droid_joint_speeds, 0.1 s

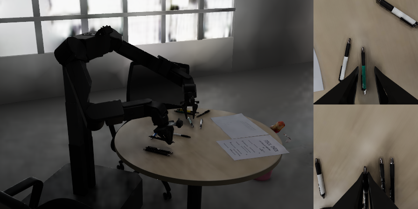R joints -40 26 51 -83 -51 -50 68, 520 -192 39, 34 4 -94, -16 -98 -10, 9. L joints 56 -29 -68 63 55 -35 -56, 532 144 43, 16 -33 -93, -91 -42 0, 37. Camera 993 -1665 797, -32 88 -34, 94 34 0

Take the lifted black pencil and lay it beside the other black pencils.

[-0.07, -0.01, 0.20, 0.14, 0.09, 0.06, 0.03, 0.96, -0.02, 0.02, -0.03, -0.09, -0.05, 0.00, 0.10, 0.62]
